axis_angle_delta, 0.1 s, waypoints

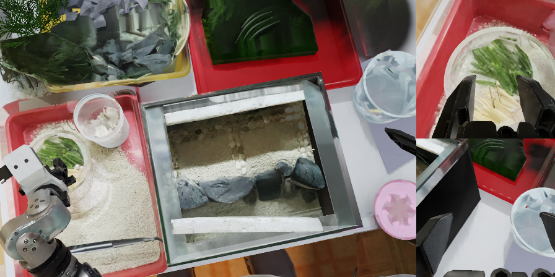R 237 -347 222, 70 40 -59, 46 -89 -6, 81. L 324 275 72, 64 18 -75, 29 -96 2, 37. Camera 138 5 843, 21 -5 -98, -23 -97 0

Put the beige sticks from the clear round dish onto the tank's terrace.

left position: -0.5 -0.8 -0.8; rotation: 0.03 0.69 0.73 2.9; gripper: 3.6
